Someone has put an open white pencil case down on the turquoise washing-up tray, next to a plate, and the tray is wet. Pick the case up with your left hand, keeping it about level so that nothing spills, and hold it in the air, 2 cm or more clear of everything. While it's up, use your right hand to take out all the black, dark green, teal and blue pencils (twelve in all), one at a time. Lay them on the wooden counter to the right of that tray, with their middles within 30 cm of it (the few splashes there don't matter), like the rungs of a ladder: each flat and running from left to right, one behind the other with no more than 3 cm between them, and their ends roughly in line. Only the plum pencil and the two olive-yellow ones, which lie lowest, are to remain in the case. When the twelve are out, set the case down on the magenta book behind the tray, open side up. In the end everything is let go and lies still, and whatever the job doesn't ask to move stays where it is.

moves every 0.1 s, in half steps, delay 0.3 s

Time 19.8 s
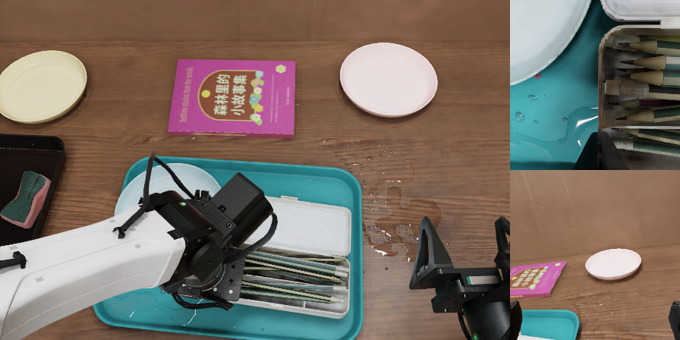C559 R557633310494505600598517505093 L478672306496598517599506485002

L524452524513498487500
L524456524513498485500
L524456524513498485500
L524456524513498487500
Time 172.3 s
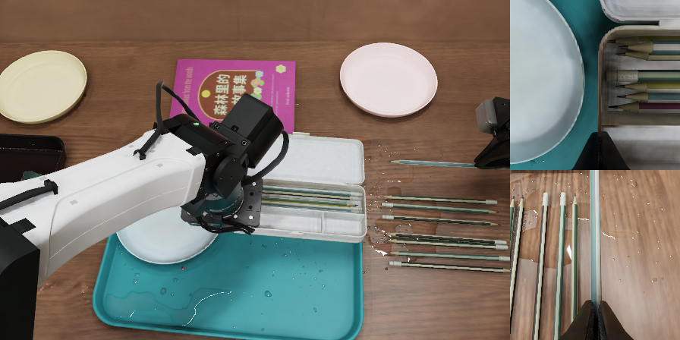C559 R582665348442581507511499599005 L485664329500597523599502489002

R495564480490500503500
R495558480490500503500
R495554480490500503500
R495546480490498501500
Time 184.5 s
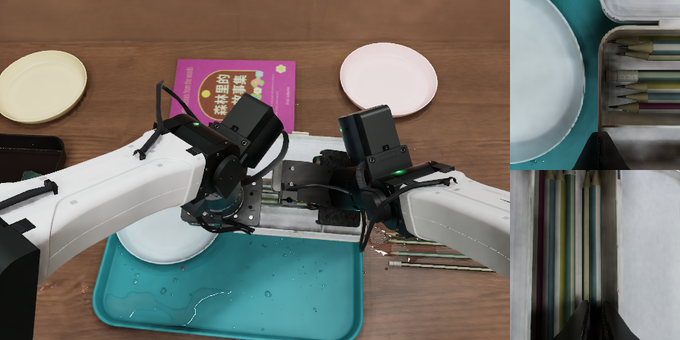C559 R514665340455578544511456589007 L485664329500597524599502490002

hold
R502504500500502500508
hold
R502504498
R504504496
R504504496
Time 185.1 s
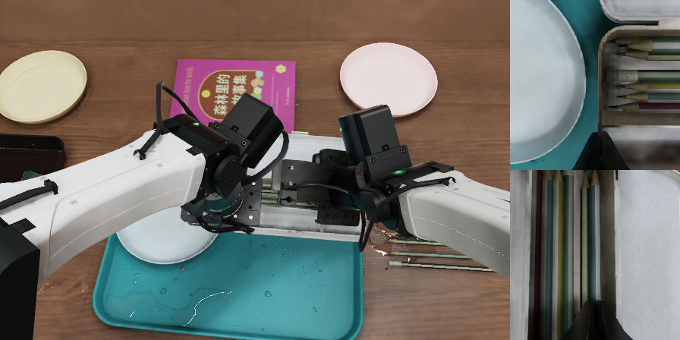C559 R514665340455578544511456589005 L485664329500597524599503490002

R504504496
R504504496
R504504496
R504504496
R502504496
R502504496
R502504496
R502502496
R502500494
R502498494
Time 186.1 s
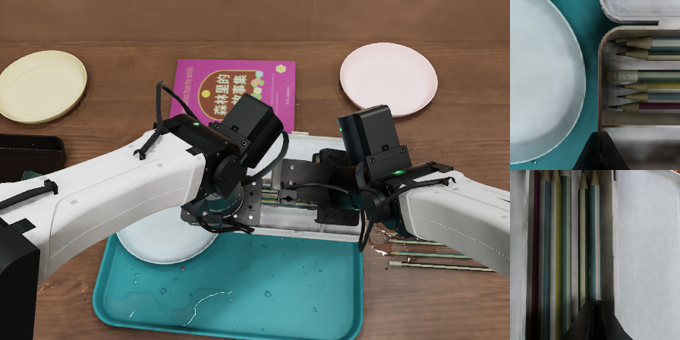C559 R514665340455577544512456589005 L485664329500597524599503490002

R501494492
R503492492
R505482486
R505472482498498498500
R512454475 L496500504
R516436475 L496500504
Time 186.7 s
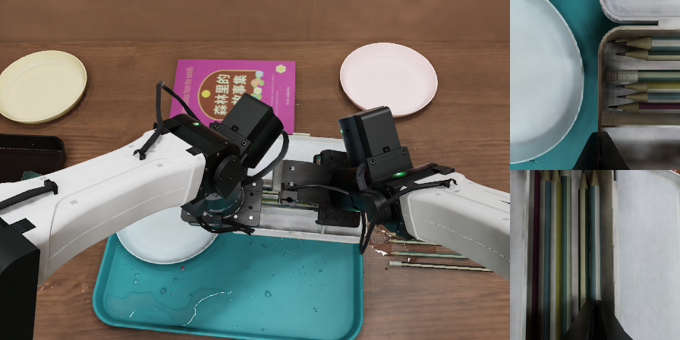C559 R514665340455578544512456589005 L486664329501597523599502489002

R523434484494496504500 L496500504
R527444492482496507500 L496500504
R534450505475496508500 L494500504
R525440516477494512500 L494500504
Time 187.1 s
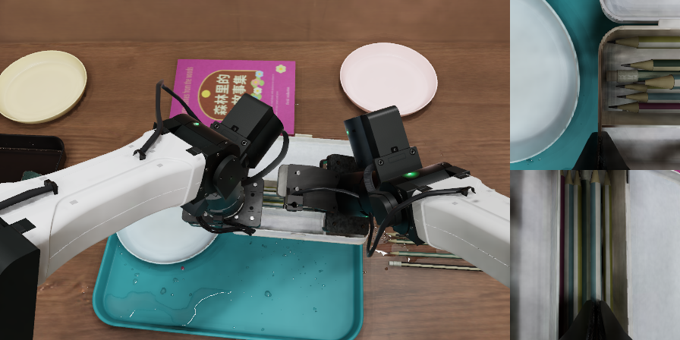C559 R516661334457581540511461591004 L486664328502597522599500489002

R513442509475490516500 L496500502
R510444501473490518500
R500500500500500500500
R500500500500500500500
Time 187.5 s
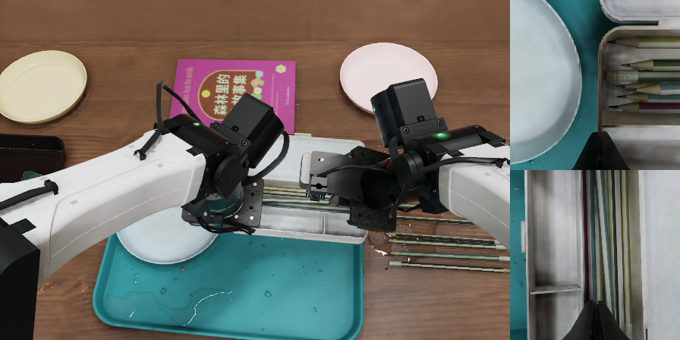C559 R524658329459588523514482597003 L486664329501597523599502489002

R503502486494500498500
R502484496
R495480512
R495480512504498504500
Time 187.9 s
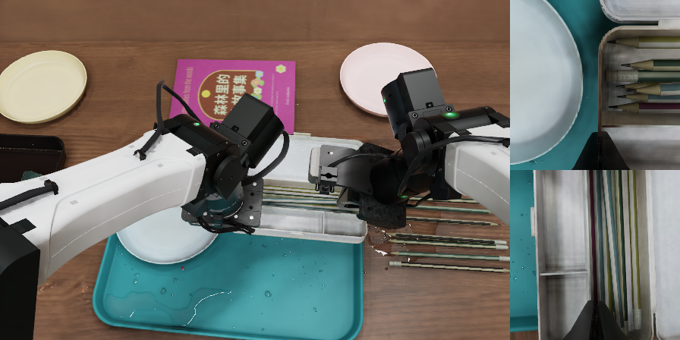C559 R527658329458589516515489598003 L486664329501597523599502489002

R495480512504498504500
R495480512506498504500
R493480513506498504500
R495484510
R494488506
R496492502
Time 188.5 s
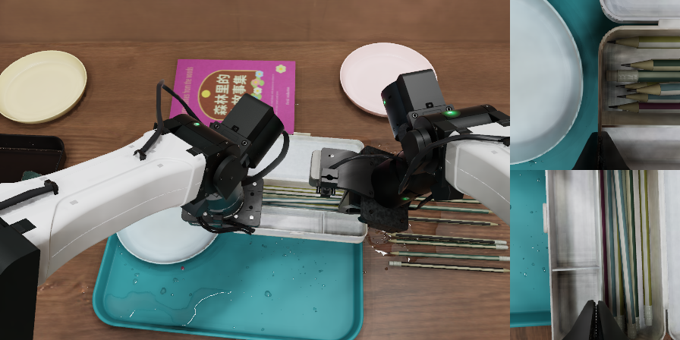C559 R527658327459590513515492599003 L486664329501597523599502489002

R498496498
R498496500
hold
hold
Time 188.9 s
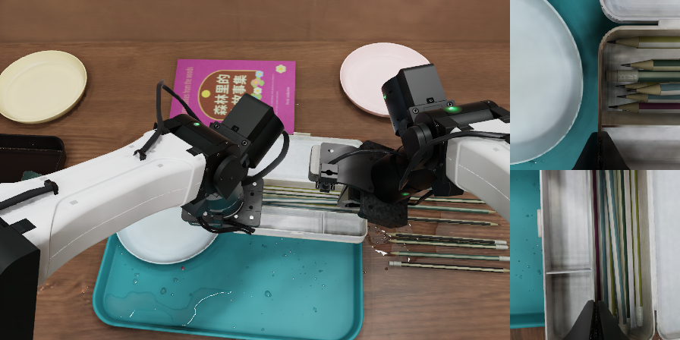C559 R526656328458590515515491598003 L486664329501597523599502489002

hold
hold
hold
R486484521496494506524
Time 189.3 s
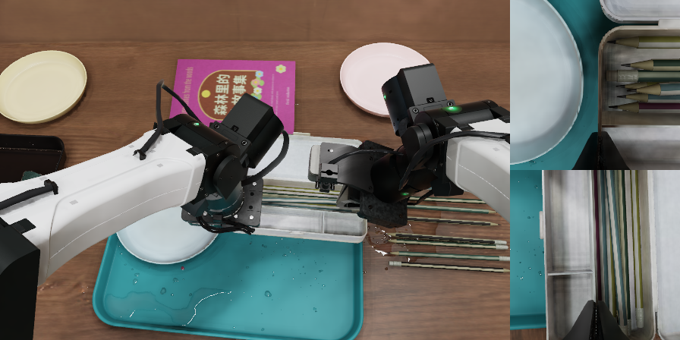C559 R526656328458589514514491599003 L486664329501597523599502489002

R471472540493488511524
R471480540495490510511
R464502529491488513495
R459512519489488511495
R456514523489488513495
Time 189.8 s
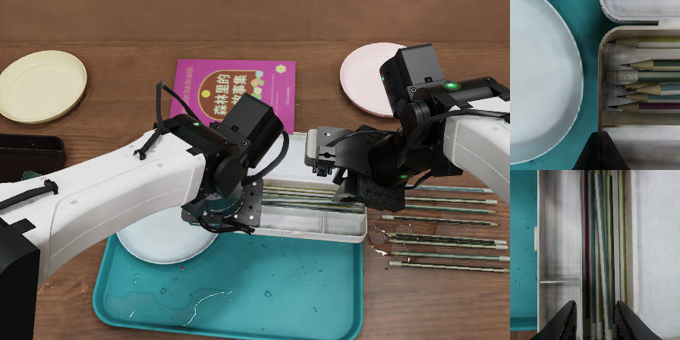C559 R524651332455588513512492599026 L486664329501597523599502489002

R459522511491492509495
R462528503494494504495
R468532496494496502495
R474532498
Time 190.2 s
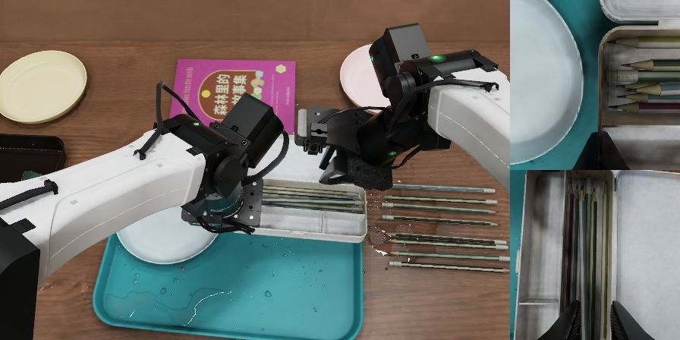C559 R520651337449586508508496600019 L486664329501597523599502489002

R480536497492500501500
R482540495492502499500
R481542493492502499500
R483544491492502499500
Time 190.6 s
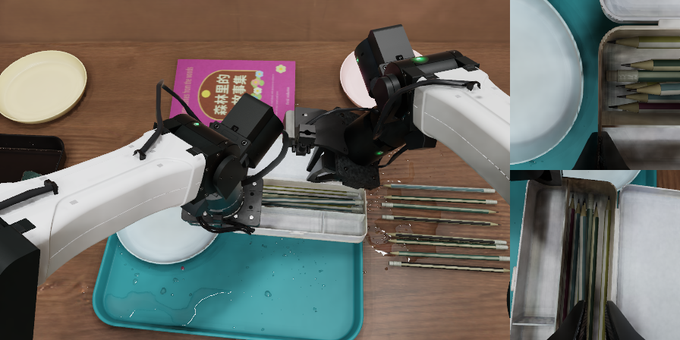C559 R516652338448585507505495600013 L486664329501597523599502489002

R489544487490502497500
R495544482488502497500
R497542480488502497500
R497540482488502497500
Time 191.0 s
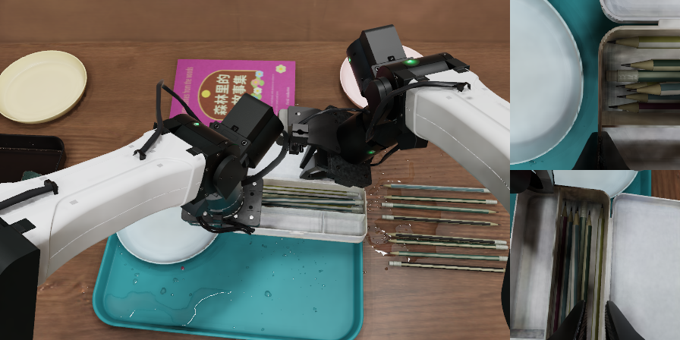C559 R513653339447584508505493600013 L486664329501597523599502489002

R497540482488502497500
R497538484488502497500
R499532486490500497500
R499518492494500498500
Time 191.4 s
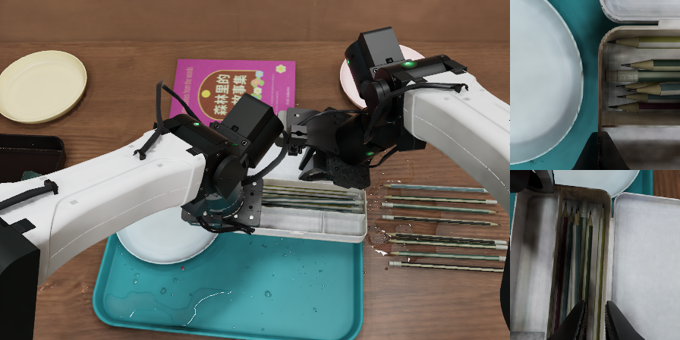C559 R513654339447584508505494600013 L486664329501597523599502489002

R500508496
hold
hold
hold
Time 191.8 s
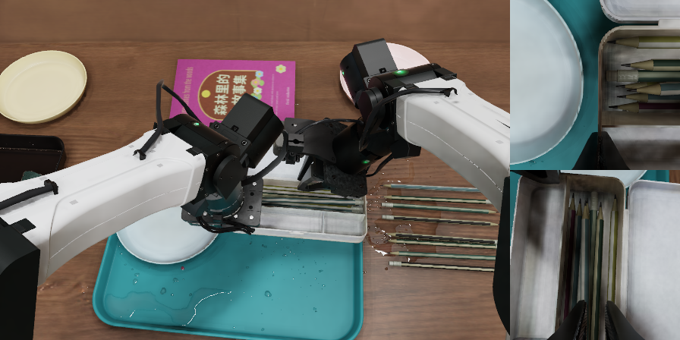C559 R513658337448585504505499600013 L486664329501597523599502489002

hold
R502510494496500498500
R505520488490500497500
R505520488490500497500
R503522492492500497500
R504520494494500496500
R504522494492500497500
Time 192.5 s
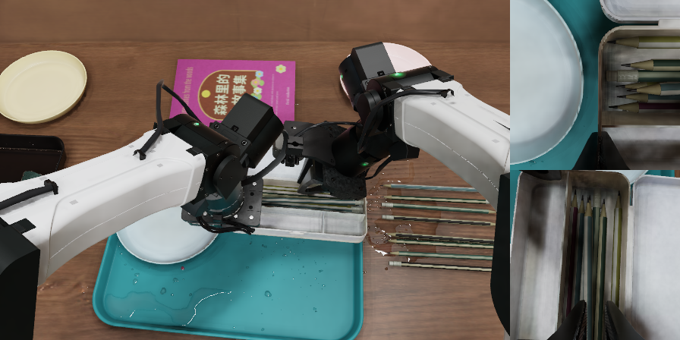C559 R513660337448585502505501600013 L486664329501597523599502489002

R504520494492500497500
R504518496494500496500
R502516498
R502514498496500498500
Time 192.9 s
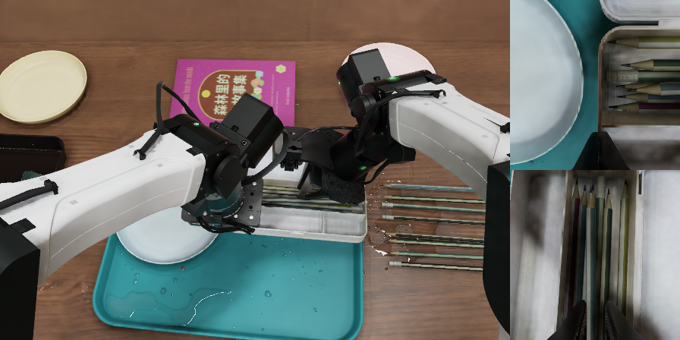C559 R513663336449586499505504600013 L486664329501597523599502489002

R504510498
R502506500
hold
hold
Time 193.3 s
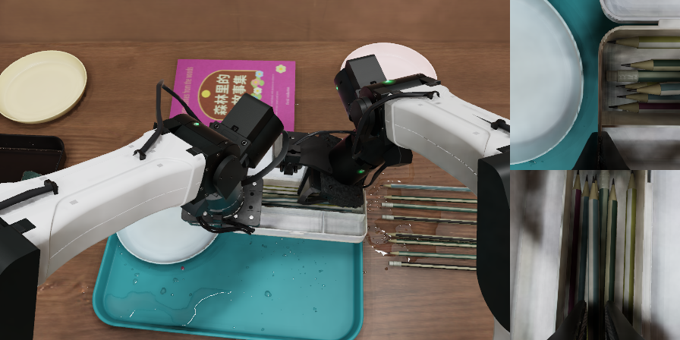C559 R513665335449586497505507600013 L486664329501597523599502489002

hold
R502500500500500498495
R502500500500500498495
R502500500500500498495
R502500500500500498495
R502500500500500500495
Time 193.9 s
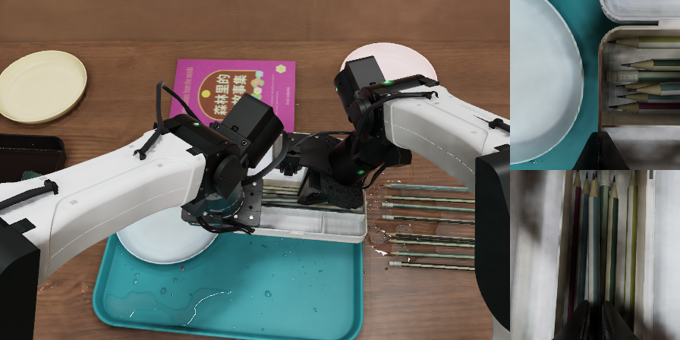C559 R513666335450586496505507600010 L486664329501597523599502489002

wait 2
R500494500502500500507
R496488500
R496476500504500500500
R496464502508500501500
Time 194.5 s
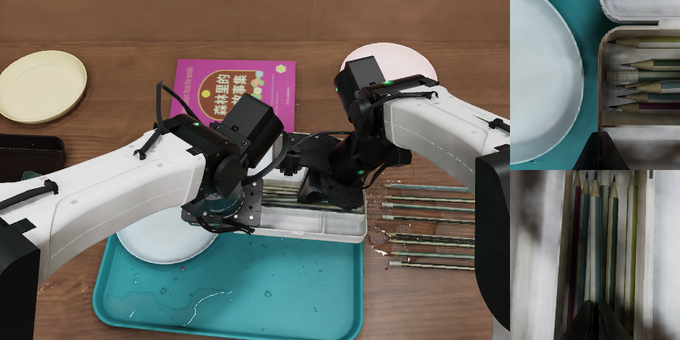C559 R513666335450586496505507600006 L486664329501597523599502489002

R500444504514500503500
R502422506520500504500
R526414496516504505500
R543422489510506503500
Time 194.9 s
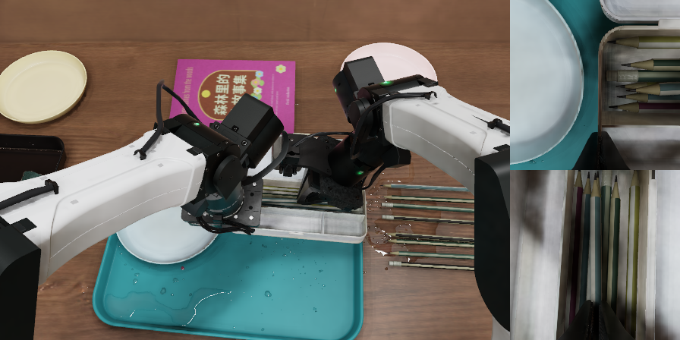C559 R513666335450587496505508600006 L486664329500597523599502489002

R551440486506506502500
R540458495506504502500
R527466486506500502500
R523468480506500502500
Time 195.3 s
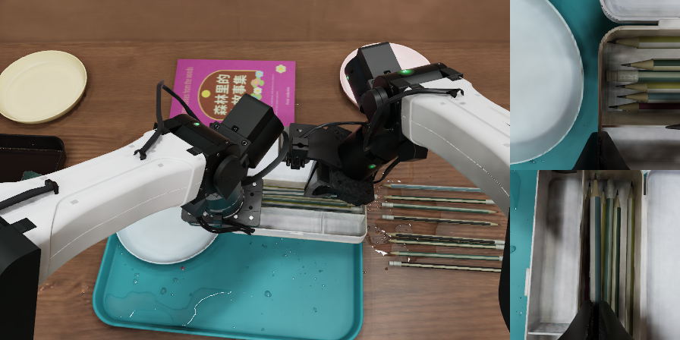C559 R516657333450587500507504600006 L486664329500597523599502489002

R522468476506502502500
R523468480508502501500
R519472481506502502500
R519476483506502502500
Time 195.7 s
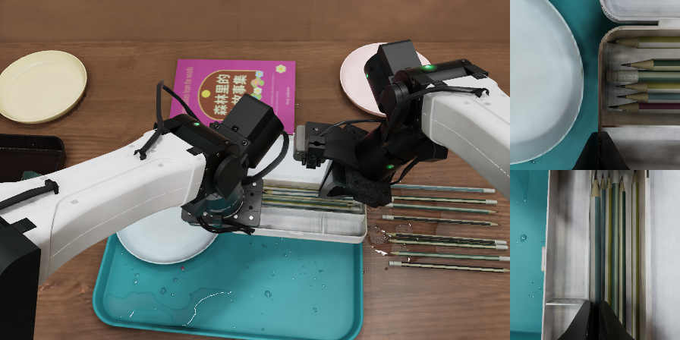C559 R520654331451587499509506599006 L486664329500597523599502489002

R517476485
R519476485
R517476485506502502500
R513478489
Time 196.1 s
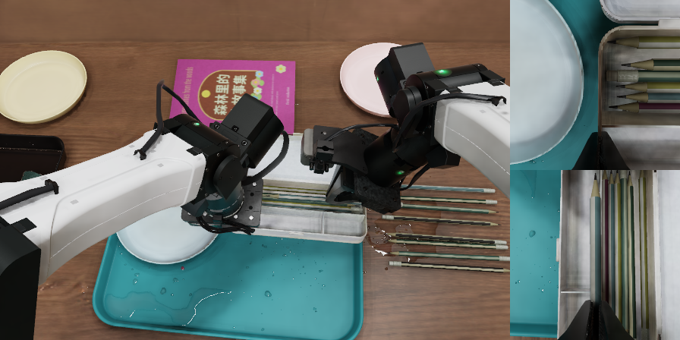C559 R522652328451587500510505599006 L486664329500597523599502489002

R510480493
R508482495
R508482495
R506484498
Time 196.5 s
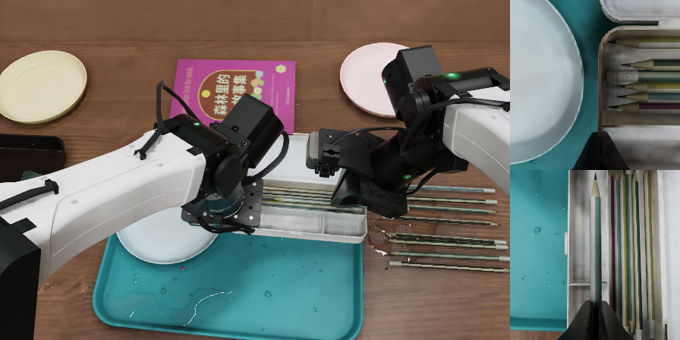C559 R523651326451587501511505599006 L486664329500597523599502489002

R504492500
hold
hold
hold
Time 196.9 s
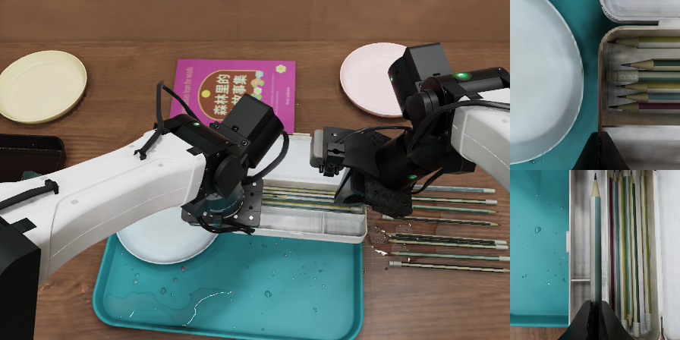C559 R525649326451587503511503599006 L486664329500597523599502489002

hold
R528500498
R558500498
R574500498502498500500
R575500504504494500500
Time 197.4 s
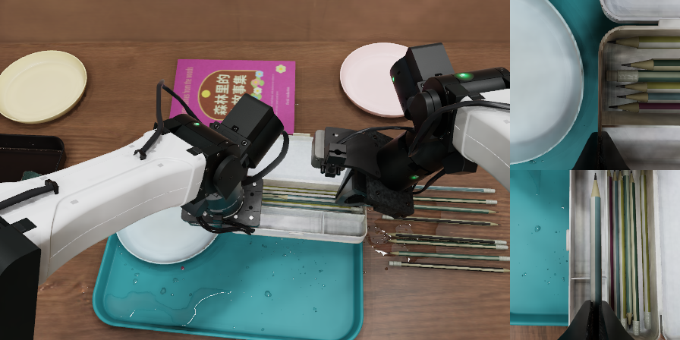C559 R525649325451587503511503599006 L486664329500597523599502489002

R575498506506492500500
R573498513508492499500
R576500522508492499500
R578502530508490499500
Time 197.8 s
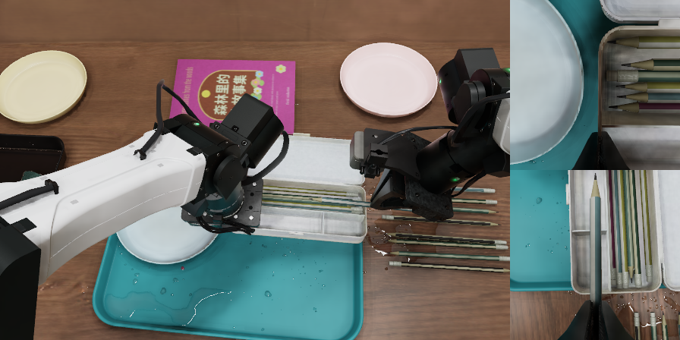C559 R538650324452587502514506599006 L486664329500597523599502489002

R578504530508490497500
R578514530508490497500
R578524530508492495500
R578530528506492496500
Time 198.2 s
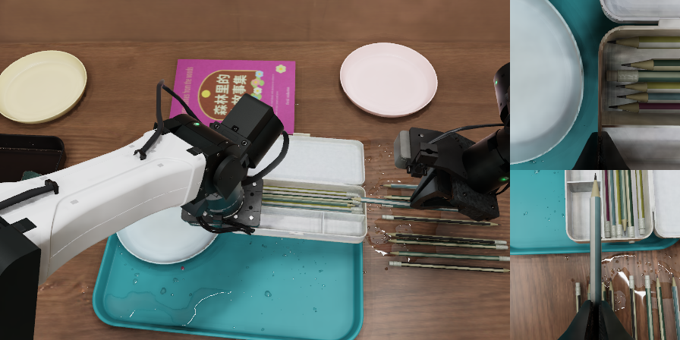C559 R552650324451587502514506599006 L486664329500597523599502489002

R564550523506492496500
R552566522506492494500
R540574521504494494500
R527588508498494496500
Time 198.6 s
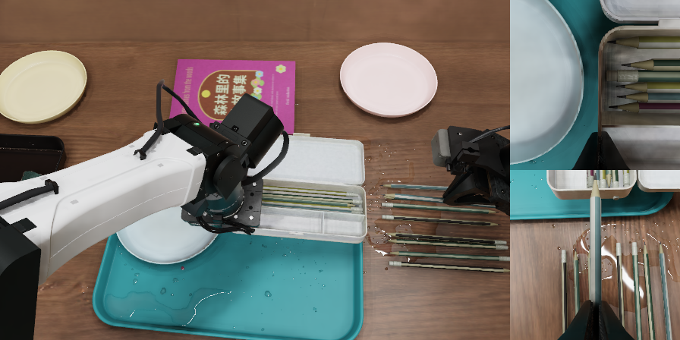C559 R564653326451587503513504599006 L486664329500597523599502489002

R516594501496496496500
R510590497494496498500
R506570496494498498500
R506560498
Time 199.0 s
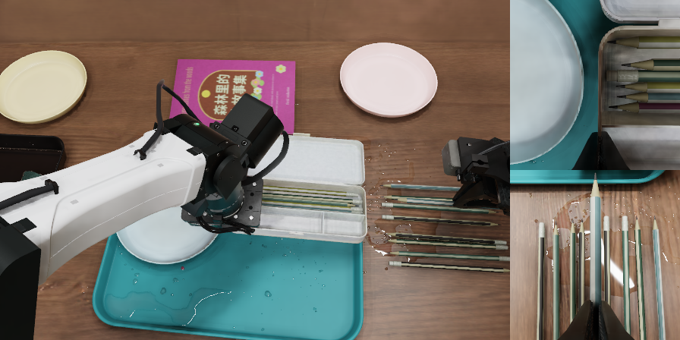C559 R570663330452588506511500599006 L486664329500597523599502489002

R504554498
R504552498
R504548496
R504542498
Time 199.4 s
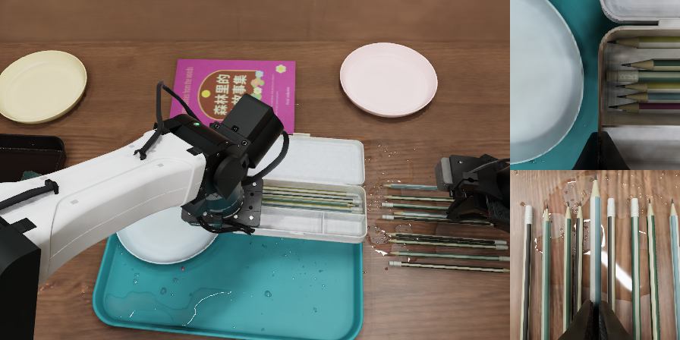C559 R570672329453588505510500599006 L486664329500597523599502489002

R504536498
R504536498
R504536498
R504538498
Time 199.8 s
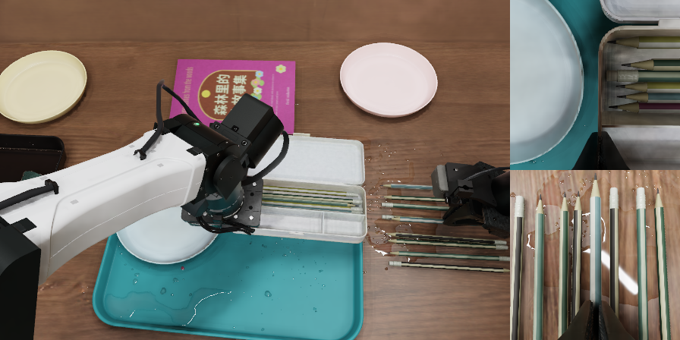C559 R570677329453588505510500599006 L486664329500597523599502489002

R504536496
R504530496
R504524498
R504522500
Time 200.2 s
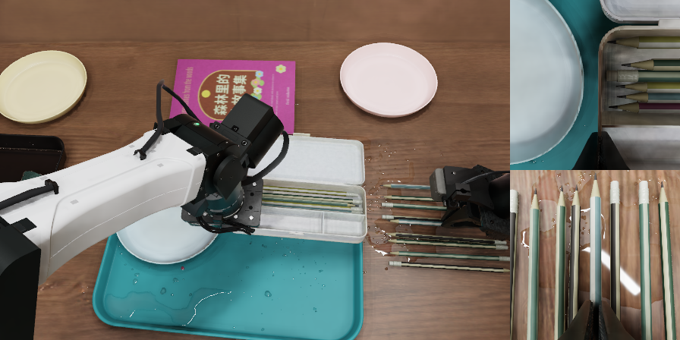C559 R570679330453588505510500599006 L486664329500597523599502489002

R504522500
R504518500
R502508500
hold
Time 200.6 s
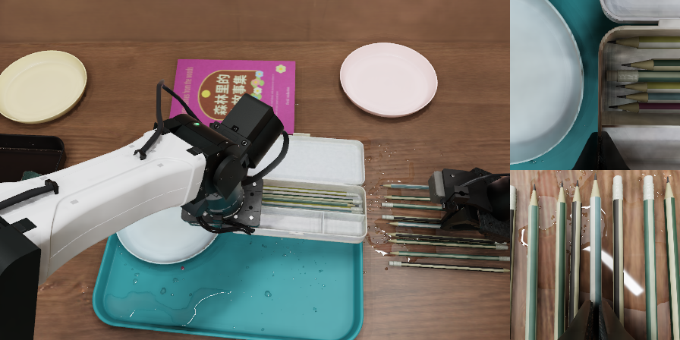C559 R570681329452588504510501599006 L486664329500597523599502489002

hold
hold
R500500502500500500514
R500500502500500500509
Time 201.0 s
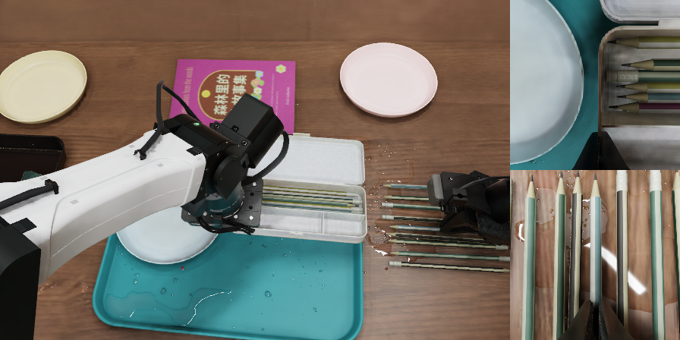C559 R570683329453588503510502599006 L486664329500597523599502489002

hold
hold
hold
hold
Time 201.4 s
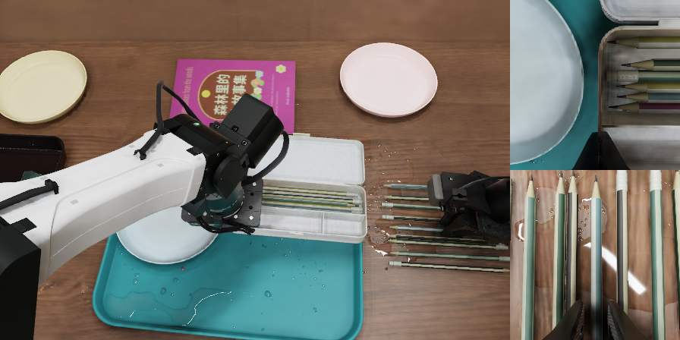C559 R570683329453588503510502599016 L486664329500597523599502489002

hold
R503486508506500498500
R505472514510500495500
R508446521518500493500
R512422529527500490500
R504382530515500491500
R493360519498500496500
R463366521488500499500
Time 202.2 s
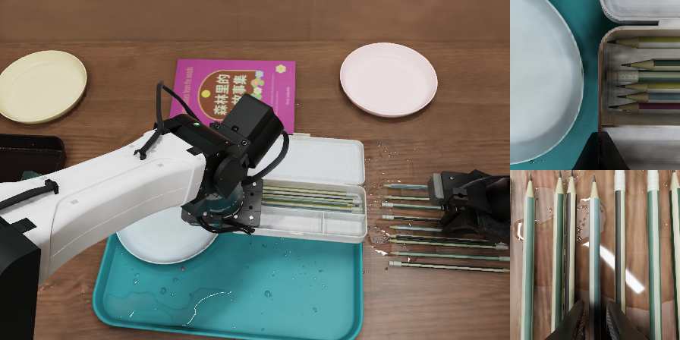C559 R571681330454589505510500600015 L486664329500597523599502489002

R432380525488500499500
R411410521486500499500
R411434519486504499500
R415452514486506499500
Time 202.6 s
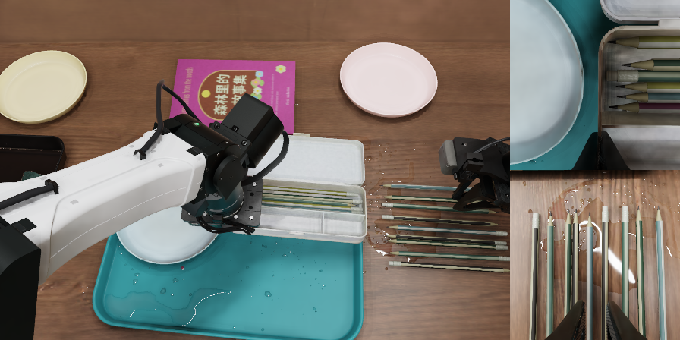C559 R569663332454589500509505599015 L486664329500597523599502489002

R443468510490508501500
R438480509486506501495
R428484507482506503495
R410486509480504503495
